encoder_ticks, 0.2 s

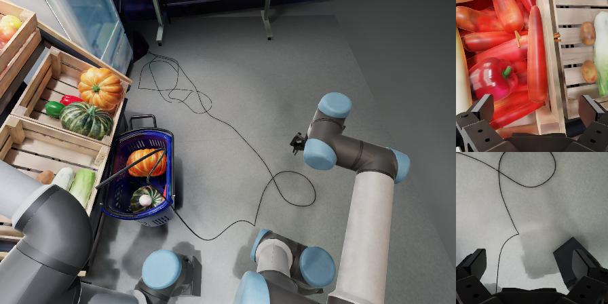R joints -204 -117 115 -90 -90 18, 333 -249 630, 3 -2 -100, -66 -75 -1, 85. L joints -115 -78 46 -83 -97 74, 170 849 930, 29 34 -89, -13 -91 -39, 85. Camera -96 24 1362, 54 1 -84, -1 -100 -2
-273,713,3360,1022,1024,2248,85,737,1161,2567,1100,943,2894,85

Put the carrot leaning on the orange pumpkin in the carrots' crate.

done
